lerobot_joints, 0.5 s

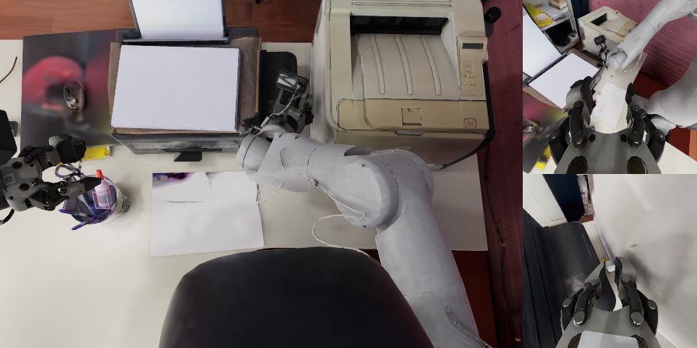R joints 14 -103 -63 -69 124 43 -58, 581 -120 142, 76 -45 -47, -45 -88 12, 16. L joints 103 -25 -134 -116 -27 -41 -67, 344 272 457, 38 -85 -36, -88 -46 16, 55. Camera 188 5 1017, 23 -1 -97, -4 -100 0
{"right_j1.pos": 13.9, "right_j2.pos": -102.6, "right_j3.pos": -62.7, "right_j4.pos": -69.0, "right_j5.pos": 124.2, "right_j6.pos": 43.0, "right_j7.pos": -57.9, "right_grip.pos": 13, "left_j1.pos": 103.0, "left_j2.pos": -25.1, "left_j3.pos": -133.5, "left_j4.pos": -115.6, "left_j5.pos": -27.3, "left_j6.pos": -40.8, "left_j7.pos": -66.9, "left_grip.pos": 46}

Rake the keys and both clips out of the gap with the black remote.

{"right_j1.pos": 11.6, "right_j2.pos": -103.5, "right_j3.pos": -64.0, "right_j4.pos": -63.0, "right_j5.pos": 121.2, "right_j6.pos": 45.0, "right_j7.pos": -53.7, "right_grip.pos": 0, "left_j1.pos": 103.0, "left_j2.pos": -25.1, "left_j3.pos": -133.5, "left_j4.pos": -115.6, "left_j5.pos": -27.3, "left_j6.pos": -40.8, "left_j7.pos": -66.9, "left_grip.pos": 46}
